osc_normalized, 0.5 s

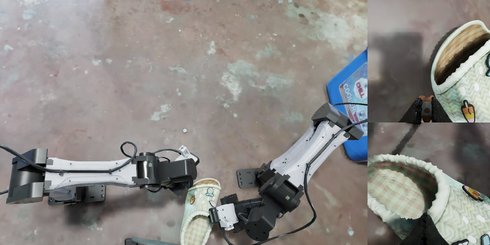R -117 -117 111, -8 75 -65, 99 13 3, 0. L -1 -37 93, -5 -42 -91, -66 -67 35, 11. Camera -81 5 883, 35 -7 -93, -9 -100 4

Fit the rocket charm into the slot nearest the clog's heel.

[0.008, -0.017, -0.037, -0.024, -0.017, 0.004, 1.00, -0.087, -0.239, 0.153, -0.552, 0.061, -0.707, 1.00]
